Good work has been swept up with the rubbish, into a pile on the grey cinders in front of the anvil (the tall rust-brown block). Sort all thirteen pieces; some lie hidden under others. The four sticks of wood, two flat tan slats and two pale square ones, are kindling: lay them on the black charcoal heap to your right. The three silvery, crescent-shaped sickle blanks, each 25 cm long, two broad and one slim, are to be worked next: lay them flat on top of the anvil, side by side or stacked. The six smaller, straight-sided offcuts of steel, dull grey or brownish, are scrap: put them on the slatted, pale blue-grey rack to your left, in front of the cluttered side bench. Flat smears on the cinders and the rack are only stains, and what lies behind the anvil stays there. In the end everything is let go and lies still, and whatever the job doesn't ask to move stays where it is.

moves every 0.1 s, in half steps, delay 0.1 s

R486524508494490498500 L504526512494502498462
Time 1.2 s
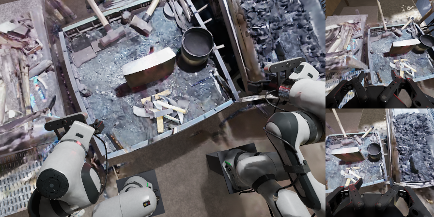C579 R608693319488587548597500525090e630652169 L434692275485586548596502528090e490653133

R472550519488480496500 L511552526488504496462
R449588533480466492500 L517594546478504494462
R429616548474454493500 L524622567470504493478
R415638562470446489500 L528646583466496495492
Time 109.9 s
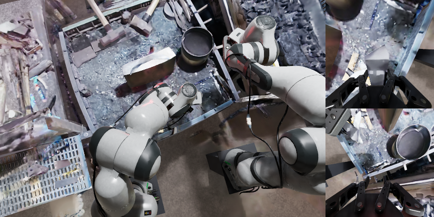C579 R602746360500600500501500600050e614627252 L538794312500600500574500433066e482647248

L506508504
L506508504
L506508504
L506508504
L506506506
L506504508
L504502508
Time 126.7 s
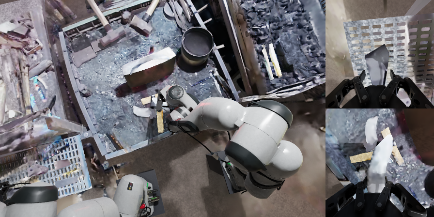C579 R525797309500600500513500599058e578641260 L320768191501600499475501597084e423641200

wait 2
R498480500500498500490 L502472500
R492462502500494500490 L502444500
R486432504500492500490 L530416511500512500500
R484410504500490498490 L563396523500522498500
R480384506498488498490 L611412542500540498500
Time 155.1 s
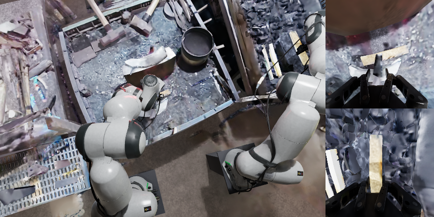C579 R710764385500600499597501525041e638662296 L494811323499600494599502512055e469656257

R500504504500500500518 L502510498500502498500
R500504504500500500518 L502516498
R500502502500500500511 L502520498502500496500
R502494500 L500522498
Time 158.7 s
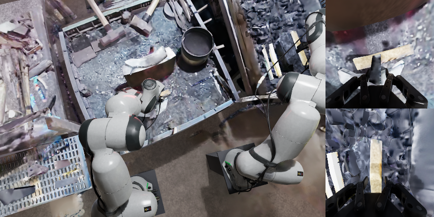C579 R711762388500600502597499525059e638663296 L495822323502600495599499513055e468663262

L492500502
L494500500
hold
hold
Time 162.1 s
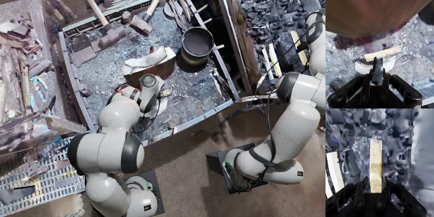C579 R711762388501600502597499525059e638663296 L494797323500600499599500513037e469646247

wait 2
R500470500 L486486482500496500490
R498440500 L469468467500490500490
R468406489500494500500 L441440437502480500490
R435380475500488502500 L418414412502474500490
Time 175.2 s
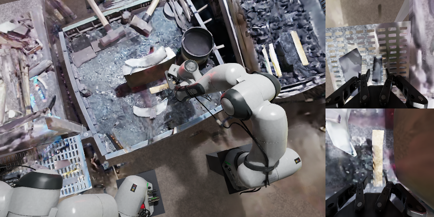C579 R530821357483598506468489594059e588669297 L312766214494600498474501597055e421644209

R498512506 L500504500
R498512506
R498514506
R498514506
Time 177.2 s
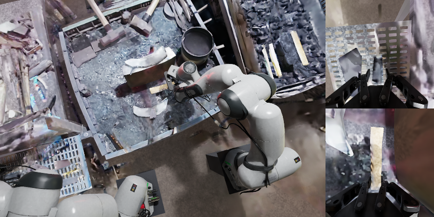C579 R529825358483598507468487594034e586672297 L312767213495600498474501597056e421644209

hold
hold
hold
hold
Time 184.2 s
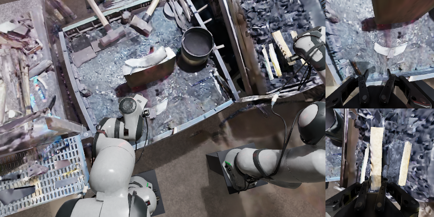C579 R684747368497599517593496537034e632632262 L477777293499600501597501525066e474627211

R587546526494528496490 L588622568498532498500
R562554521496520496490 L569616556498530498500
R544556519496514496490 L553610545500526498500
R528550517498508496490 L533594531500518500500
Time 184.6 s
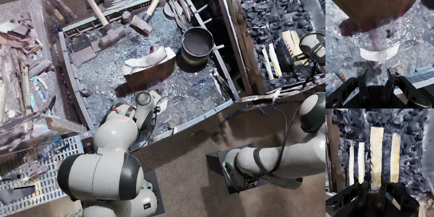C579 R695753370499599515596496527034e636637269 L490794302500600499600500509066e469636235

R520544518500506496490 L518580522500512502500
R514534516502506496490 L506562512502506502500
R512528514502506498490 L500548506502504504500
R510522514502506498490 L498534502
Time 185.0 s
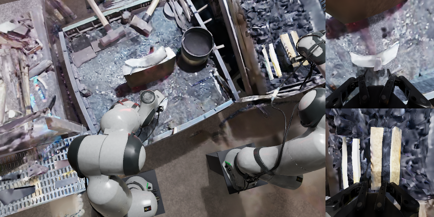C579 R697760370500599513596496527034e638639273 L494806305501600498600499505066e470645247

R510518514502506498490 L498526500
R510516514502504498490 L498518500
R508516514 L498516500
R508514512 L498510498
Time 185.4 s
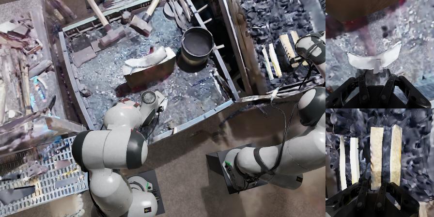C579 R697762370500599513596496526034e639640274 L494810306500600498600500505066e471648250

R508514512 L498506498
R506512512 L500504496
R506512512 L500502496
R506510512 L498500496
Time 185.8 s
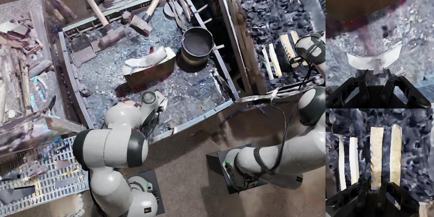C579 R697762370500599514597496526034e639640274 L494811306500600498600500504066e471649251

R506510512 L500500496
R506510512 L500500494
R504506510 L500500494
R502502508 L498500494
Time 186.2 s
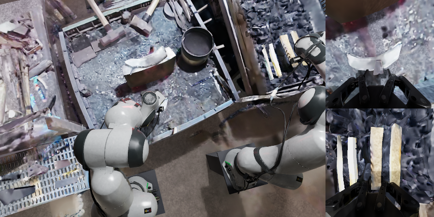C579 R698763371501599514597496526034e639641275 L494812306499600499600501503066e471649251

R500496504 L498498494
R500494500 L498498494
R500494498 L500498496
R500494496
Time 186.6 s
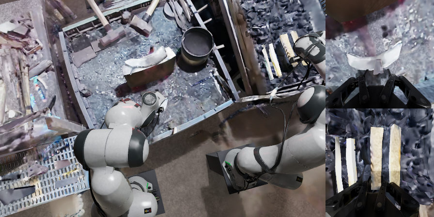C579 R698764372501599514597496525034e639642276 L494812306500600499600501503066e472649251

R500496496
R500496496 L498496500
R500496496 L498496500
R500496496 L498496500
R498496496 L498496500
R498496496 L498496500
R498496496 L498496500
R498498496 L498496500
R498498496 L498496500
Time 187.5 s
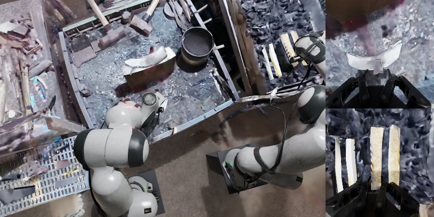C579 R698763372501599514597495524034e639642275 L494812305500600499600500503066e472649251

R498500496
R498502496
R498502496
R498502496
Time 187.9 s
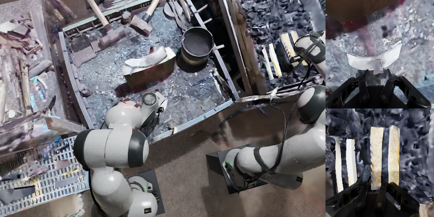C579 R698763372501599515597495524034e639642275 L494812306500600500600500503066e472649251

R498502496
R498500496
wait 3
R500500498500500500518 L504506500
R500500498500500500518 L506512500
R500500500500500500518 L508516500
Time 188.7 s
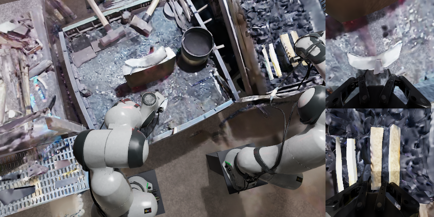C579 R698763372501599514597495524038e639641275 L493811305499600499600501503066e471649251

R500500500500500498510 L508522500
R500500500 L508528500
R500500500 L508534502
R500498500 L508538504
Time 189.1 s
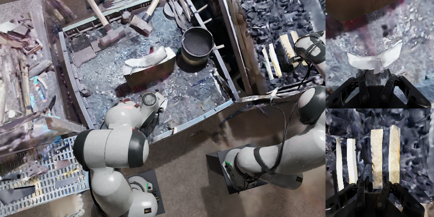C579 R698763372501599514597495524052e639641275 L493812305499600499600501503066e472649251

L508542504
R500496500 L508542508
L508540510
R500494500 L508538512
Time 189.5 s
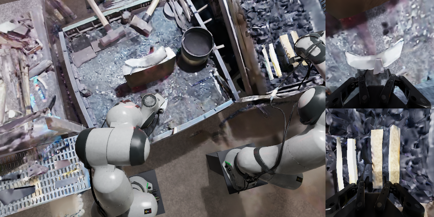C579 R698763372501599515597495525052e639641275 L493815304499600499600501503066e472650252

R500490500 L508536516
R500488500 L508536516
R500486500 L508536518
R500486498 L506536516
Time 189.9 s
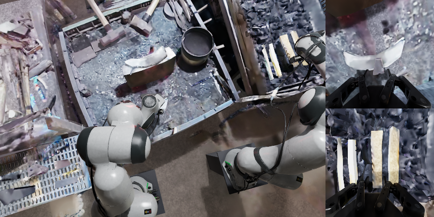C579 R698761372502599515597495525052e639641274 L493816303500600499600501503066e473652253

R498486498 L506536516
R498486496 L506538516
R498486496 L508538516
R498490496 L508534516
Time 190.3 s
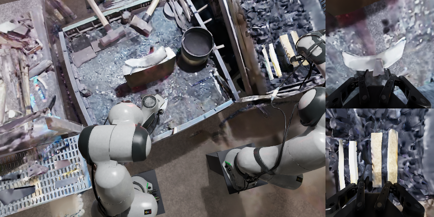C579 R698759372502599516597494525052e639640273 L493818303500600499600500503066e473653255

R498494496 L508530516
R498498496 L506526516
R498500496 L506524516
L506522514
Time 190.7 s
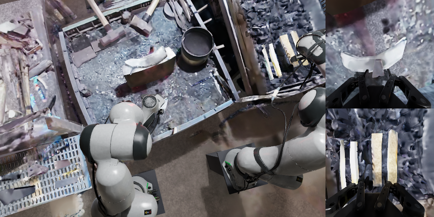C579 R698758372502599515597494525052e638640273 L494820304500600499600500503066e474655256

L504518508
L502510504
hold
R504498502 L498496500
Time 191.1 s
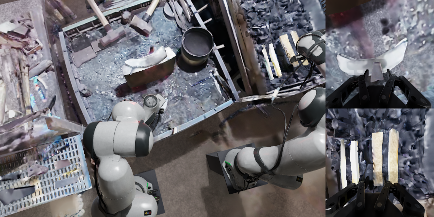C579 R698759371502599514597495524052e638640273 L494823305500600499600500503066e475657258

R504498502 L498492500
R504498502 L498492498
L500492498
L498492498
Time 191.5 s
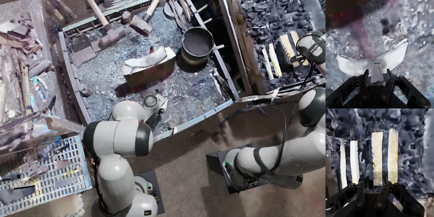C579 R698758371502599514597495524052e638639273 L494823306500600499600500503066e475658258

L498492498
L500492498
L498492498
L498494496
L500496494
L500498492
L500498492
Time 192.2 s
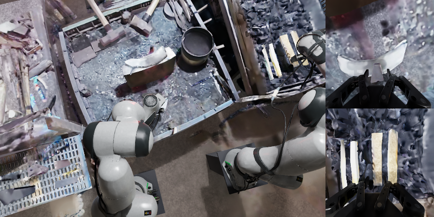C579 R698758372502599514597495524052e638639273 L494822306500600500600500503066e475657258

L500498494
L500498496
hold
hold
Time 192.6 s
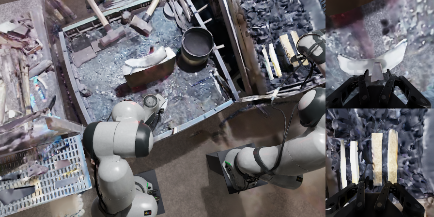C579 R698758372502599514597495524052e638639273 L494822305499600500600501503066e475657257

hold
L500502500500500498460
L500502500500500498460
L500502500500500498460
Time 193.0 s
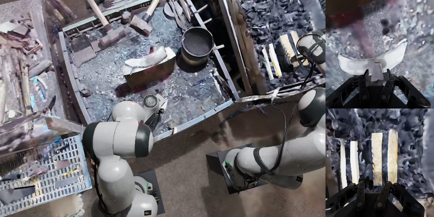C579 R698758372502599514597495524052e638639273 L494822305499600500600501503057e474657257

L502502500500502498460
L504502500500502500461
L504500500500502500461
L504500502500502500461
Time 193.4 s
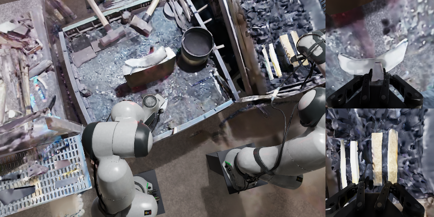C579 R698758372502599514597495524052e638640273 L494822305500600499600500504040e474657257

L502502502
L502502502
hold
hold
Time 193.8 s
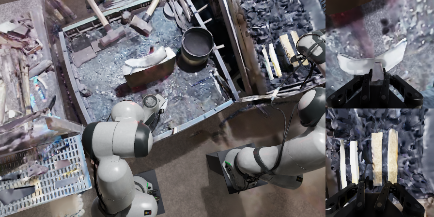C579 R698758372502599514597495524052e638640273 L494822305500600499600500503040e474656257

L498468502
L498434502
L498402502
L494378500
L490364494
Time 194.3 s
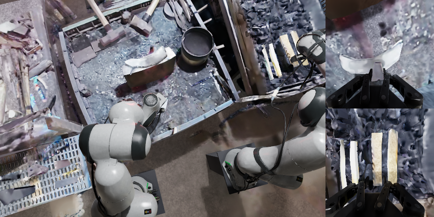C579 R698758372502599514597495524052e638640273 L496817306500600500600500502040e472653254

L490362488
L492400484
L494438484
L498472484
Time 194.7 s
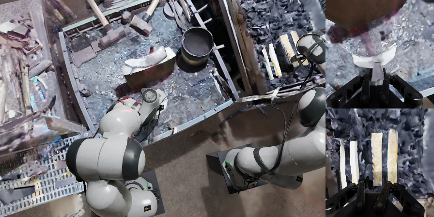C579 R698758372502599514597495524052e638640273 L494800307499600500600501501040e470642243

L502492488
L504496492
L504496498
L504494500
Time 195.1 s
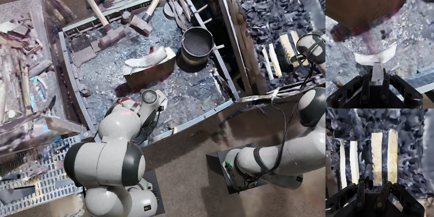C579 R698758372502599514597495524052e638640273 L494798305499600500600501501040e470640241

L502494502
L500494502
L498494502
L498494502
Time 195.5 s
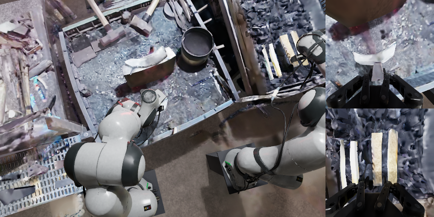C579 R698758372502599514597495524052e638640273 L494798305500600499600500503040e470640240

L498496502
L500496502
hold
hold
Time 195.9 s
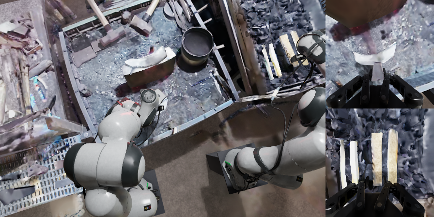C579 R698758372502599514597495524052e638640273 L494797305500600499600500503040e470640240

hold
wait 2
R500472500500500500532 L486486488500494500490
R498442500500500500532 L472470479500488500490
R468410491498494502530 L447446461500478500490
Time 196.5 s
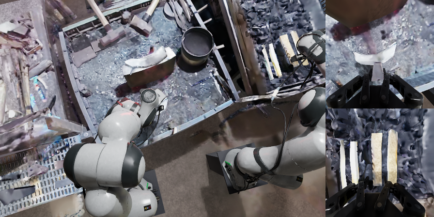C579 R698757372502599514597495524060e638639273 L494797305500600499600500504040e470639239

R438386481496490502516 L429424448502472500490
R387412467494480502500 L411406434502468502490
R349446455494474500500 L400394424502464504490
R321488446492468500500 L396388420502462506490
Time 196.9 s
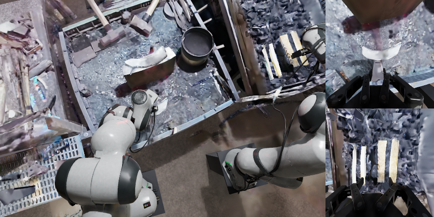C579 R691745372500599513595496531084e634636268 L485788300502600498598498519040e469633228

R311516436490466500500 L398386420504462506490
R312524434490466498500 L400386422504462506490
R320524434492468498500 L400386426504462506490
R327522436494468496500 L398388428504460504490
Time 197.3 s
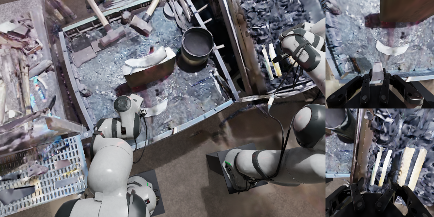C579 R663747367498600506587499549084e627631261 L471773288502600497592500538040e475626205

R329520438496468496500 L396390432506460504490
R331522438498468494500 L396396428506460504490
R333524438498468494500 L394402426506458502490
R337530438498468494500 L394412420506456502490
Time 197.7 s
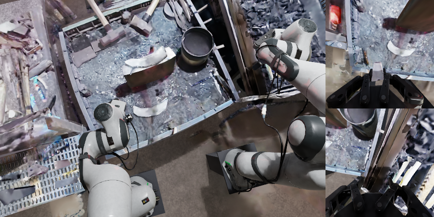C579 R637751360498600500577501564084e621628256 L456758277501600497583501556040e483625184

R339532438500468496500 L392422416506456502490
R343536437502468496500 L388436410506454504490
R345540435504470498500 L384446405504456504490
R346544433506470498500 L378462397502456506490
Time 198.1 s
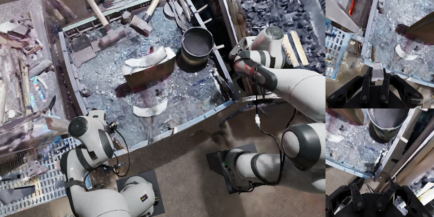C579 R611757353499600497564503577084e616628254 L442747265503600499568499573040e492630170

R348546431506468498500 L376472391500456508490
R350548431506468498500 L375482389500458508490
R352552433506468498500 L377488387498458506490
R353556435506468500500 L377494387498460506490
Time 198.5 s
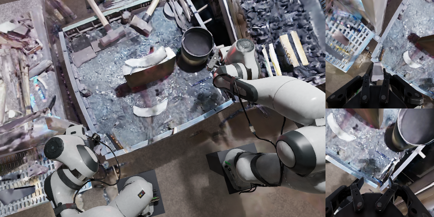C579 R587764344500600498549502587084e612628253 L426744249503600500550498587040e499633166

R353564439504468500500 L375496389498460506490
R351568441502468500500 L370500391498460506490
R349570441502470500500 L364506395498460506490
R347570445502470502500 L354512403498460506490
